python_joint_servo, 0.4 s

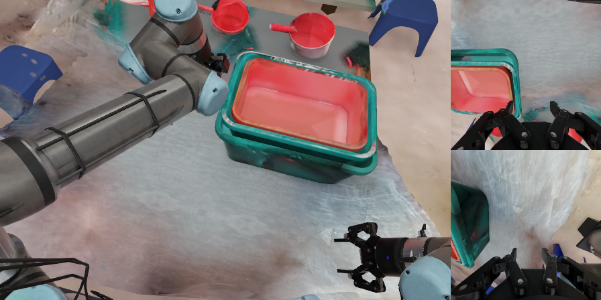R joints 39 -127 135 -80 -65 -165, 286 -276 196, 14 48 -87, -92 -26 -29, 63. L joints 64 -79 93 -129 -86 -25, 662 162 293, 40 -11 -91, 2 99 -11, 87. Camera -6 1 956, 55 6 -84, 24 -97 9
right.servo_j([0.683, -2.214, 2.360, -1.401, -1.142, -2.874])
right.gripper.move(0.063)
left.servo_j([1.124, -1.375, 1.632, -2.248, -1.497, -0.428])
left.gripper.move(0.087)

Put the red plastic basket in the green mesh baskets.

finish()
